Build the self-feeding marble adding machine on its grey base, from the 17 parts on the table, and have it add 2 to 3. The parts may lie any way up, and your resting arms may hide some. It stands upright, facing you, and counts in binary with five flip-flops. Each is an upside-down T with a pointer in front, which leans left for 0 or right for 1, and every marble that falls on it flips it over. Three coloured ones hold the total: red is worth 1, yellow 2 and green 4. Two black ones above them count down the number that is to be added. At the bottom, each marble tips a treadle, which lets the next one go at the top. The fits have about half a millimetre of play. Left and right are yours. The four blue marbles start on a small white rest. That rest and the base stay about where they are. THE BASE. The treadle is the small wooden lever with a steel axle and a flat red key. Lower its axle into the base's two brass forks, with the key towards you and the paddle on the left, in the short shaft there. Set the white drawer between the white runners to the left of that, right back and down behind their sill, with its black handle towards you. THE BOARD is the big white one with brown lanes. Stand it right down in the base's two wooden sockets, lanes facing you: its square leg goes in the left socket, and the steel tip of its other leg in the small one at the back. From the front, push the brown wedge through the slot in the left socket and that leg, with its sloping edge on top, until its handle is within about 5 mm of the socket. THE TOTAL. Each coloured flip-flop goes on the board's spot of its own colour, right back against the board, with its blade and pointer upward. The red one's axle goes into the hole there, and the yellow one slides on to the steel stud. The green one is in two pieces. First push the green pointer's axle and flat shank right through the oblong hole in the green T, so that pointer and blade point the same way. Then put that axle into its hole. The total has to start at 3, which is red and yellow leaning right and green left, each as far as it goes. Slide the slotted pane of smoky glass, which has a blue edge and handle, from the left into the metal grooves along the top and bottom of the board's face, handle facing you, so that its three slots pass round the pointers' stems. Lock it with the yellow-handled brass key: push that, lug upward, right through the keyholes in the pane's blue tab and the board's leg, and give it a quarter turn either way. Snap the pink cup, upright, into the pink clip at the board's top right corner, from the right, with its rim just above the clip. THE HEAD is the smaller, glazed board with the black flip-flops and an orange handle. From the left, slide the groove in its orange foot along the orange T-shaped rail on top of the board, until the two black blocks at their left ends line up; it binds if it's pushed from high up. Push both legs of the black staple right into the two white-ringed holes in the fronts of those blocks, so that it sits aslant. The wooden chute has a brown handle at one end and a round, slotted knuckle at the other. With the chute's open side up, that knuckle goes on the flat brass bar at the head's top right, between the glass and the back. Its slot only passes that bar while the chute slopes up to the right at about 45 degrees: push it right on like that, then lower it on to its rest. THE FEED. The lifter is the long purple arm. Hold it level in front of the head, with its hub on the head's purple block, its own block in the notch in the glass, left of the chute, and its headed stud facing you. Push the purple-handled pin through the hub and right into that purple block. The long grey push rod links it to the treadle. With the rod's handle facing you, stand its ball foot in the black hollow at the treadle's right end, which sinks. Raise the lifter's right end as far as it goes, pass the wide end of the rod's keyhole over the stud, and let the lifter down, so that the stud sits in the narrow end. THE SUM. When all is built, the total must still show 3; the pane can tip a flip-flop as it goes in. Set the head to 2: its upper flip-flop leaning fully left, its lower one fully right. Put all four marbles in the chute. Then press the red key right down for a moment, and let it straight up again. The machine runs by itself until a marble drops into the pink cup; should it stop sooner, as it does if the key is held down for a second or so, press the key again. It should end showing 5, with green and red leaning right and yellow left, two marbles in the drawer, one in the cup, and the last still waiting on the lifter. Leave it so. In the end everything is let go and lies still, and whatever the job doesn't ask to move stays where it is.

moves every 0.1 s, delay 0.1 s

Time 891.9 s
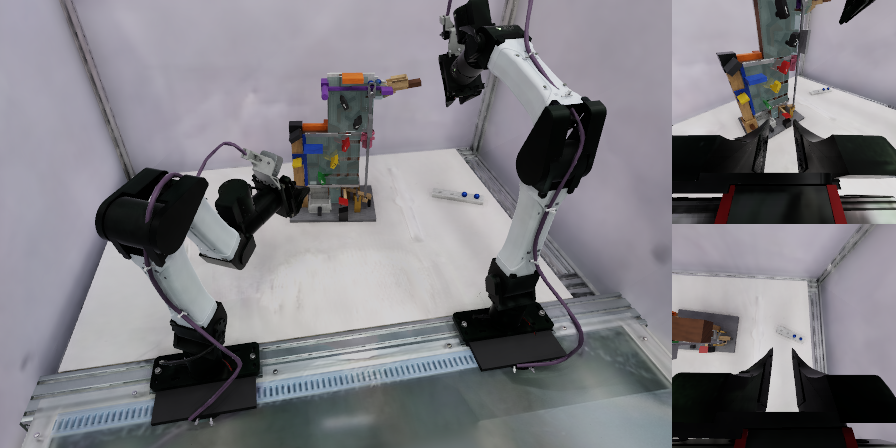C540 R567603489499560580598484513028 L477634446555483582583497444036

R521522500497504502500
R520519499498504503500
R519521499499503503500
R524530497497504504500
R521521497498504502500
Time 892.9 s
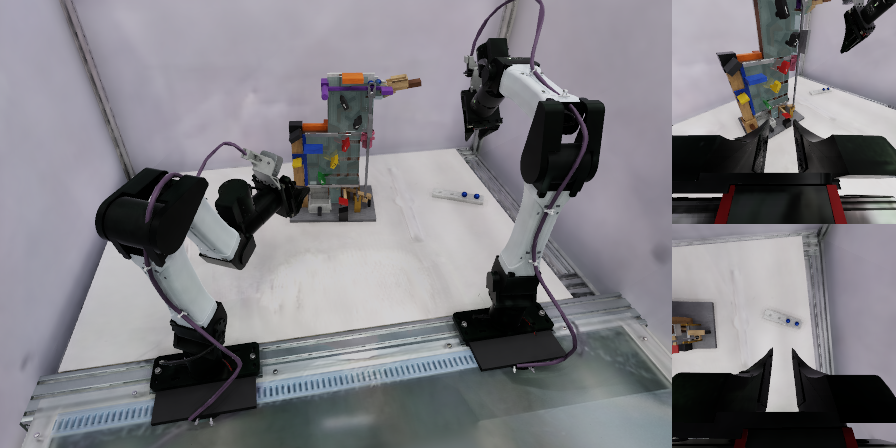C540 R586627487505574567600492501028 L477634446555483582583497444036

R513526500498504504500
R515535500496504505500
R517543499493505505500
R517548504493506505500
R515551508494506505500
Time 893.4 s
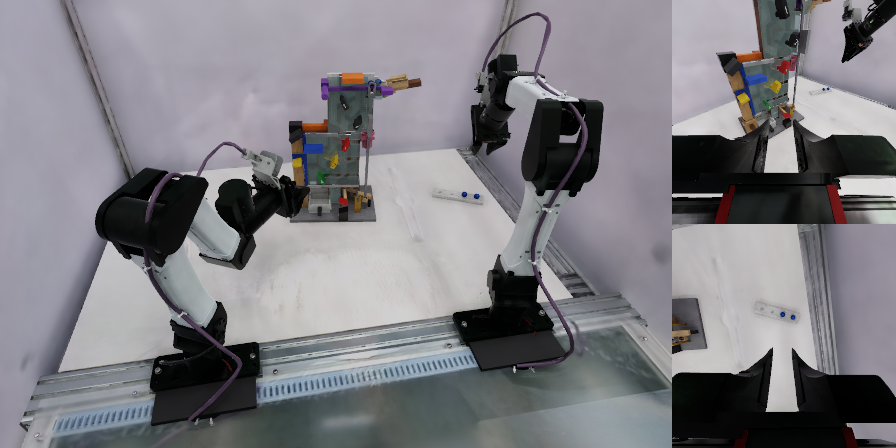C540 R591635487505577563600495497028 L477634446555483582583497444036

R513552510495505506500
R509545520498504505500
R505538530501504504500
R501532536503503502500
R498529535504503501500
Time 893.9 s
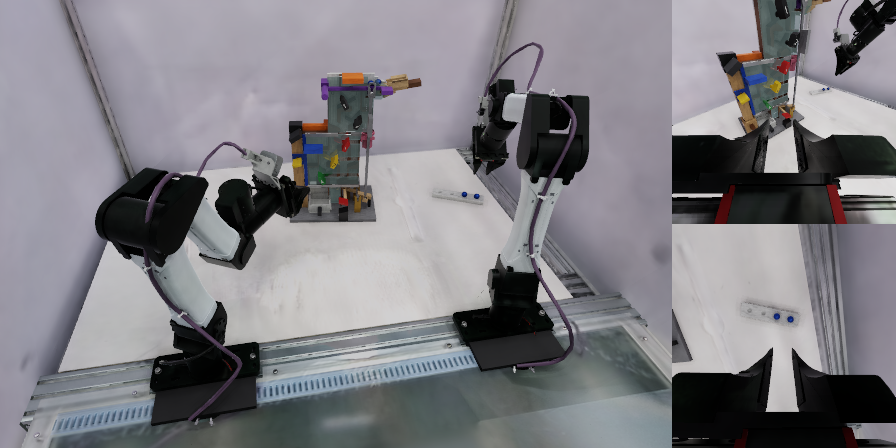C540 R596653492505583556600499493028 L477634446555483582583497444036

R497521533505502500500
R495515529506502499500
R495511525505502498500
R496510521504502498500
R499507516503502498500
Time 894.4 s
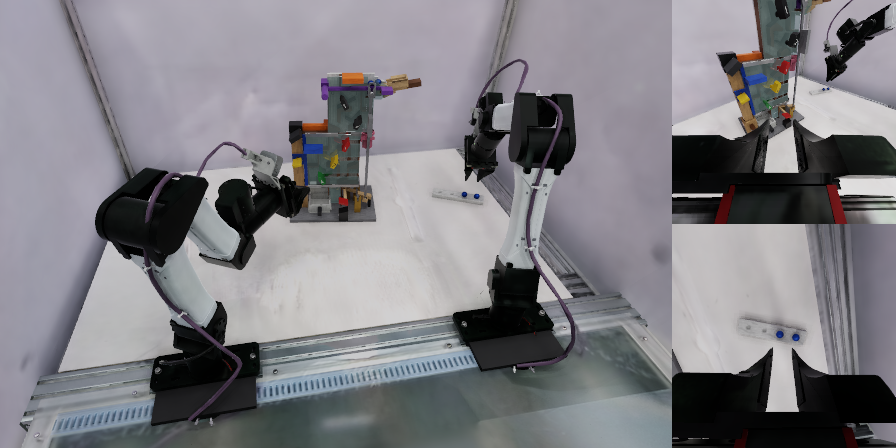C540 R594664501504582557600501492028 L477634446555483582583497444036

R500506512503502498500
R501506509502502499500
R500507509502502499500
R499509508
R499510507
